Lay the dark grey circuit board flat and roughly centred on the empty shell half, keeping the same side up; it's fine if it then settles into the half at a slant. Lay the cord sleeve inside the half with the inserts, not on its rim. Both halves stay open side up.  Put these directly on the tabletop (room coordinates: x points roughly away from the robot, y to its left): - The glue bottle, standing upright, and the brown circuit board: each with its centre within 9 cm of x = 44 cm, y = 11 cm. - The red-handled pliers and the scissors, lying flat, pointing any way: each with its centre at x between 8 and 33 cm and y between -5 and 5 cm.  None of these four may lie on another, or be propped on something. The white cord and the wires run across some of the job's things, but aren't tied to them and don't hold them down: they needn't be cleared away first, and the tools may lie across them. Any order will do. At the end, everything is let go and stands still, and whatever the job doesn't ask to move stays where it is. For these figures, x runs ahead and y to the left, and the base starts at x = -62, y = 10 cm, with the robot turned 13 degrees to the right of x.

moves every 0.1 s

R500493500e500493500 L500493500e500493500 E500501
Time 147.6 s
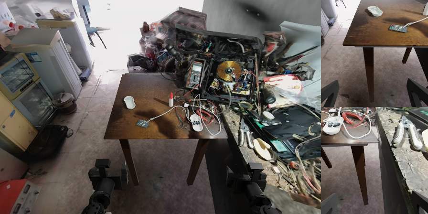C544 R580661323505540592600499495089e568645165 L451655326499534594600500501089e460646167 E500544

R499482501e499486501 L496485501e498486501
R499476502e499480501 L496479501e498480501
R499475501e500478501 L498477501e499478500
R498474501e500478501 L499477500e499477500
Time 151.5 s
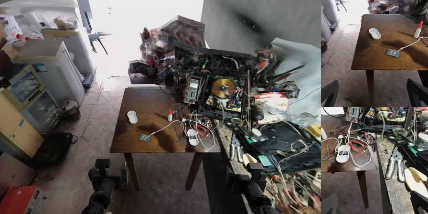C545 R579661325504540592600499496089e568645167 L451655327499534594600500501089e461646169 E500544

B515502500
B518503500
B519504500
B519504500
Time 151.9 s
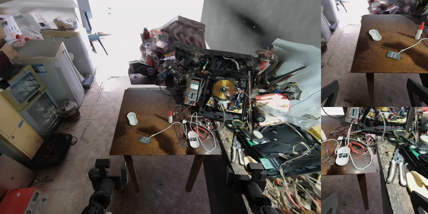C545 R580659323504540592600499496089e570644165 L451654325498534594600500502089e462645166 E500544

B519504500
B519504500
B519504500
B519504500
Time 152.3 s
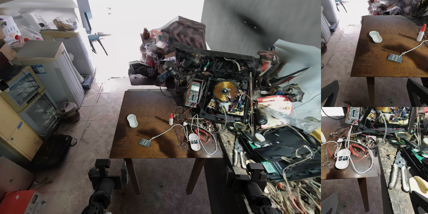C544 R578663326505540592600499495089e566647168 L450657330499534594600500501089e458648170 E500544

B520504500
B520504500
B520504500
B519504500
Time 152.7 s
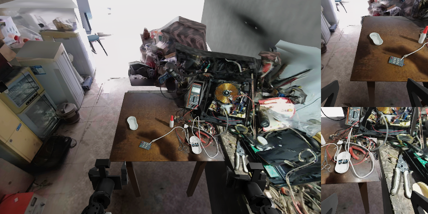C545 R582665323505540592600499495089e570649165 L454659326499534594600500501089e463650167 E500544

B519504500
B519504500
B519505500
B519505500
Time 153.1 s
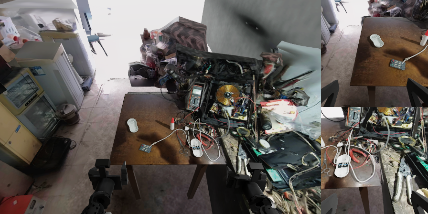C544 R581659325504540592600499496089e570643166 L453653328499534594600500501089e462644168 E500544

B519505500
R500498500 B519504500
B520504500
B520504500
